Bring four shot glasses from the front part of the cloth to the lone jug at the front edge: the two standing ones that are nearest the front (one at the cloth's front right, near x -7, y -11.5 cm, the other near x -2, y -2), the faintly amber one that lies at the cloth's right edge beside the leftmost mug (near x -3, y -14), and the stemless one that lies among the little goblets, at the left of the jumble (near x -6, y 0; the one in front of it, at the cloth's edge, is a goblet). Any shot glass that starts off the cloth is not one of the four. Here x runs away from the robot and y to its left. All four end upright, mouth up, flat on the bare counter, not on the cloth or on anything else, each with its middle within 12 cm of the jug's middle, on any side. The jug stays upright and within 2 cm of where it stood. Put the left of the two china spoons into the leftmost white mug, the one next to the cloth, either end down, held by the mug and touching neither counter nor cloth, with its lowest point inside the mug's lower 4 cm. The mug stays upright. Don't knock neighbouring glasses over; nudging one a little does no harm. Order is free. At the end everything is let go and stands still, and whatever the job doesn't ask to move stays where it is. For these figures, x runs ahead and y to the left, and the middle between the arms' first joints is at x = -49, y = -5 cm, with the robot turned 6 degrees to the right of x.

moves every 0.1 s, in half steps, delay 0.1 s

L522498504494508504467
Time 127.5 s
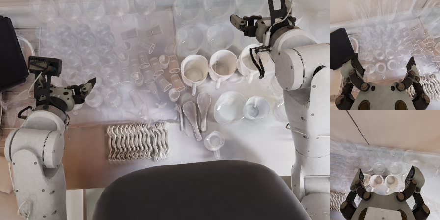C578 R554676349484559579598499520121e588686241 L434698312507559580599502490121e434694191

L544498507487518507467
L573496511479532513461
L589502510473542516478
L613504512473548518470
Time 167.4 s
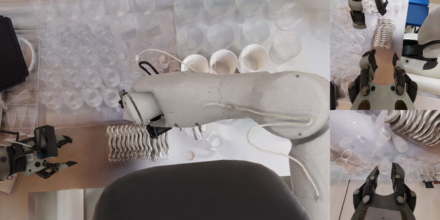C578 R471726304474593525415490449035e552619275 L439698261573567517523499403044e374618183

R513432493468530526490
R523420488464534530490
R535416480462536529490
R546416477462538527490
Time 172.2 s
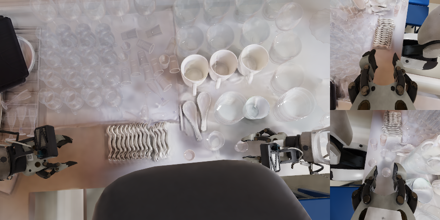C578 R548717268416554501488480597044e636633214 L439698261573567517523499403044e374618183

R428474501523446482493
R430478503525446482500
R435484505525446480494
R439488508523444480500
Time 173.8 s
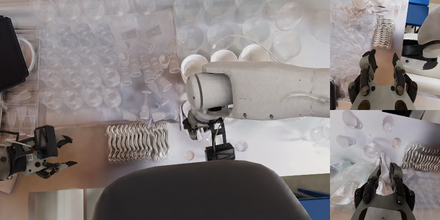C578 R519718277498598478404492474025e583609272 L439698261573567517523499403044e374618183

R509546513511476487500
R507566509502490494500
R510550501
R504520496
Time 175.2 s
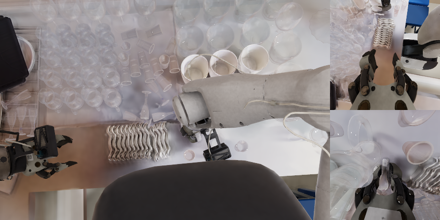C578 R520739278508598484408501460021e568616276 L439698261573567517523499403044e374618183

R504508500
R502508498
R502508498
R504506496
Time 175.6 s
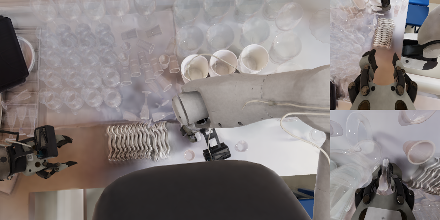C578 R520739278508598484408501460021e567616276 L439698261573567517523499403044e374618183

R504504496
hold
hold
hold
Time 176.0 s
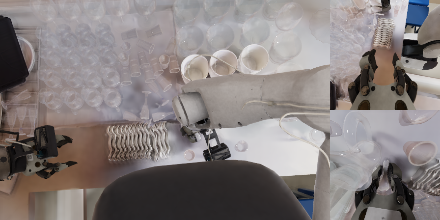C578 R520740278508598484408501460020e567616276 L439698261573567517523499403044e374618183

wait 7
R502502498500500500480
R502502498500500500480
R502502498500500498482
R502502498500500498482
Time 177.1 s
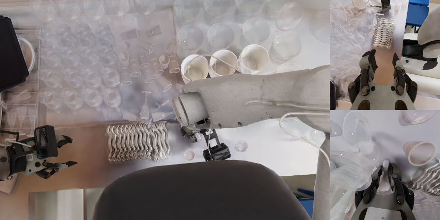C578 R520740278508598485408501460019e567616276 L439698261573567517523499403044e374618183

R502502498500500500482
R500486498
R498472500
R494446504
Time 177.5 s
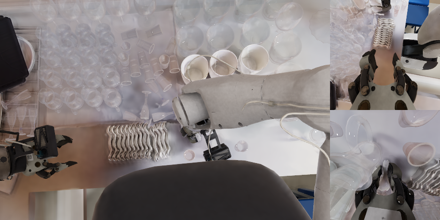C578 R520738278508598484409501459019e567615276 L439698261573567517523499403044e374618183

R491428507
R493450508
R498480506e494480494
Re492492497
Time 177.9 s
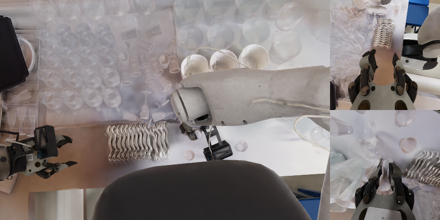C578 R519729279508598485409501460019e568608274 L439698261573567517523499403044e374618183

hold
hold
hold
R471464520500502500490
R443428540498504500490
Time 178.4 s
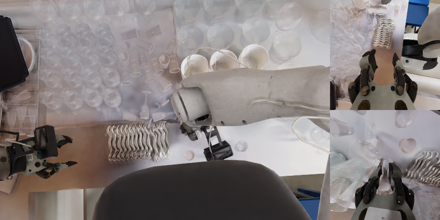C578 R519728279508598484408501460019e567607274 L439698261573567517523499403044e374618183

R438420560491516507490
R454432561483530515490
R471440568479542521490
R479440575474546522490
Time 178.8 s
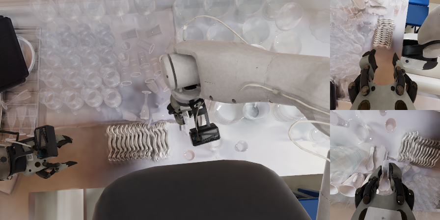C578 R509713288499596473404492474019e565604273 L439698261573567517523499403044e374618183

R491446576472548524490
R497452572472548526490
R503460564472550526490
R506464561472550524490
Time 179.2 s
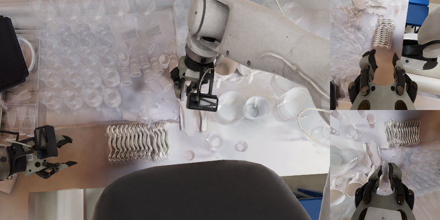C578 R506702302472587459404474510019e571609274 L439698261573567517523499403044e374618183

R508470553472548524490
R509472549472548526490
R509476543470548526490
R509478539472548526490
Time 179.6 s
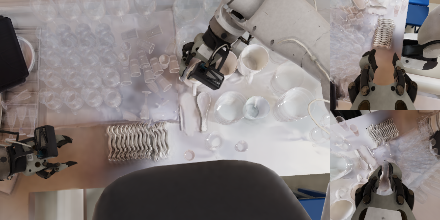C578 R507695313443570458420464547019e578617275 L439698261573567517523499403044e374618183

R508482533472548526490
R508484529472548526490
R507488521470546526490
R505490516470546526490e556520480
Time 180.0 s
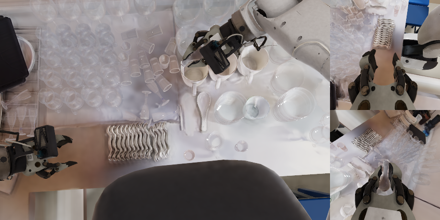C578 R508690321419550469448464578019e588624273 L439698261573567517523499403044e374618183

R505492512472546526490e558516476
R507498509472546524490
R506498504472544524490
R504500500474540524490
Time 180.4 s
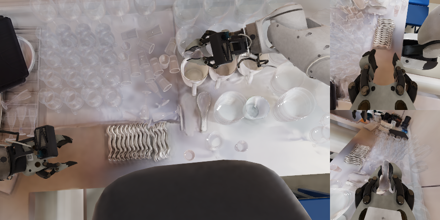C578 R508688325405530492484475595019e599628268 L439698261573567517523499403044e374618183

R502534498483526517490
R502568496489516509490
R500588496494508504490
R500592496
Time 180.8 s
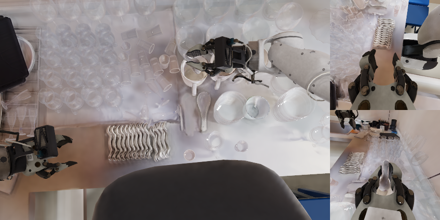C578 R509696325402519506503484599019e604635265 L439698261573567517523499403044e374618183

R498576498
R498558498
R498528498
R498510498
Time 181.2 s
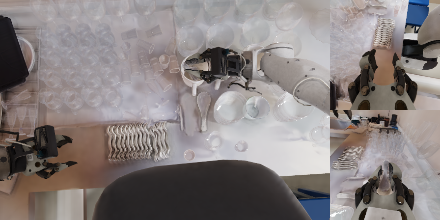C578 R509709325402519506504485599019e599643267 L439698261573567517523499403044e374618183

R498500500500500500516
R500500500500500500516
R500500500500500500514
hold
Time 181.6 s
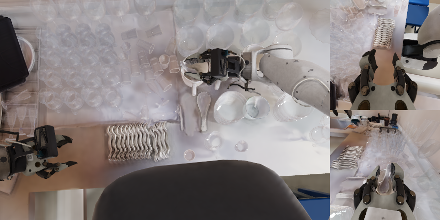C578 R509710325402519506504485599032e599643267 L439698261573567517523499403044e374618183

hold
hold
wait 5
R520482499
R540462499
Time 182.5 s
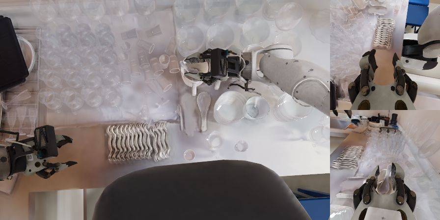C578 R510709324402519506503486599034e600642266 L439698261573567517523499403044e374618183

R559436492
R562420480
R568420469
R571426463
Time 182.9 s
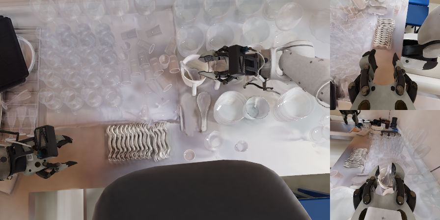C578 R520697321402519506503486599034e609635261 L439698261573567517523499403044e374618183

R569448465
R560466470
R535486482
R512494495
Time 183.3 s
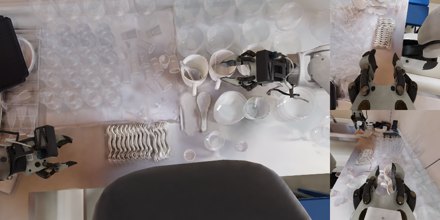C578 R531688315402520506503485599034e620629251 L439698261573567517523499403044e374618183

hold
hold
hold
hold
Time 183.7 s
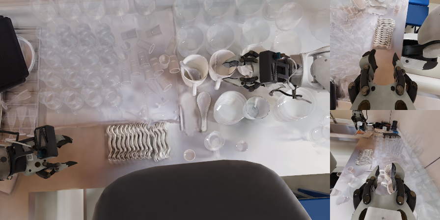C578 R532688314402519507504485599034e621628250 L439698261573567517523499403044e374618183

hold
hold
hold
hold
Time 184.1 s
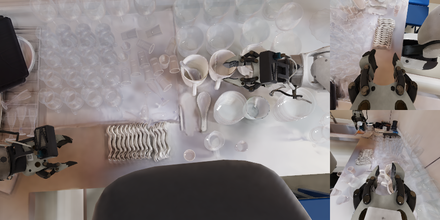C578 R532688314402519506504485599034e621629250 L439698261573567517523499403044e374618183

hold
hold
hold
hold
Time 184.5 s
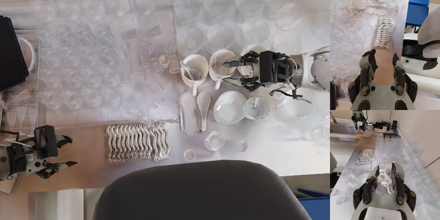C578 R532688314402519506504485599034e621629250 L439698261573567517523499403044e374618183

hold
hold
hold
hold
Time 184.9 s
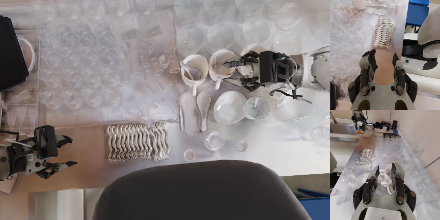C578 R532688314402519506504485599034e621629250 L439698261573567517523499403044e374618183

done
